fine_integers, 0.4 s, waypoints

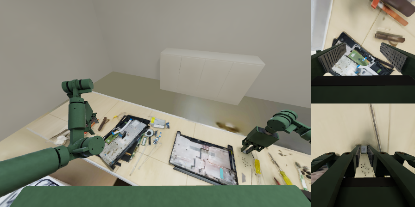R 428 -584 16, 0 0 -100, -52 -86 0, 19. L 547 431 107, 0 0 -100, 99 12 0, 84. Base. Camera 111 2 724, 75 1 -66, 0 -100 -1
42790,-58352,1636,-30252,8442,44,1910,54713,43122,10701,20854,23495,52,8425,0,0,0

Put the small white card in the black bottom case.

42761,-58331,1805,-30262,8433,29,1027,54722,43109,10682,20869,23454,42,8518,0,0,-1
